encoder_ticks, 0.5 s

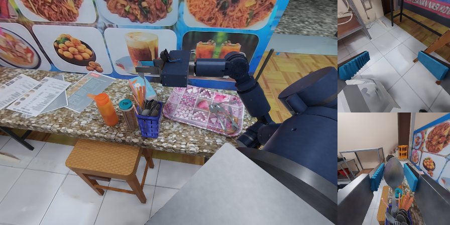R joints 117 -69 87 113 -122 55 -13, 538 -299 371, 78 62 -8, 61 -79 -9, 36. L joints -81 -95 98 -77 28 22 -25, 580 421 -158, 75 1 -66, -1 -100 -3, 91. Torso joints 557. Base. Head -42 50. Camera 133 -55 682, 48 -43 -76, -67 -74 -1
3381,1265,3037,3339,655,2677,1901,36,1122,966,3167,1177,2365,2301,1767,91,557,0,0,2048,1569,2617

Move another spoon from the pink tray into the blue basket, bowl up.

3334,1250,3054,3320,686,2641,1836,0,1122,966,3167,1177,2365,2301,1767,91,557,0,0,2048,1569,2617
